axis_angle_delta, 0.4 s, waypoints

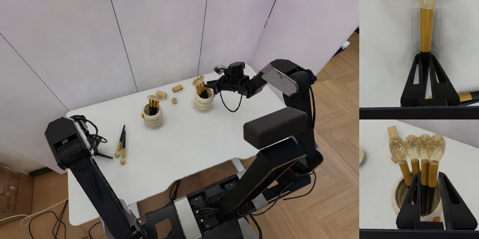R 513 -186 145, 74 49 -46, 50 -86 -10, 26. L 409 441 20, 7 11 -99, 81 -59 -1, 12. Camera -44 193 802, 51 -21 -83, -37 -93 0

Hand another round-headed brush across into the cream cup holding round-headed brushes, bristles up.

right position: -1.8 -1.4 2.5; rotation: 0.07 -0.24 -0.97 0.5; gripper: 2.7
left position: 0.4 0.1 3.6; rotation: 0.28 -0.96 -0.04 1.6; gripper: 0.0
